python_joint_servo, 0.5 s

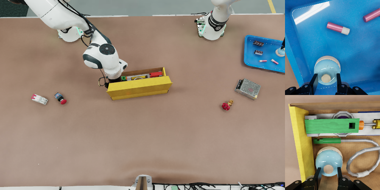R joints 8 29 30 -120 -41 149 -117, 477 -141 55, 17 2 -98, -13 99 0, 35. L joints 20 19 43 -138 -9 153 95, 175 995 60, -15 7 -99, -42 -91 0, 40. Camera 875 20 1044, -35 -1 -94, 0 100 -1
right.servo_j([0.148, 0.506, 0.530, -2.094, -0.724, 2.605, -2.045])
right.gripper.move(0.035)
left.servo_j([0.343, 0.337, 0.752, -2.411, -0.166, 2.664, 1.661])
left.gripper.move(0.040)

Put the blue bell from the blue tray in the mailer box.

right.servo_j([0.137, 0.499, 0.538, -2.099, -0.711, 2.604, -2.060])
right.gripper.move(0.034)
left.servo_j([0.343, 0.349, 0.752, -2.406, -0.165, 2.668, 1.659])
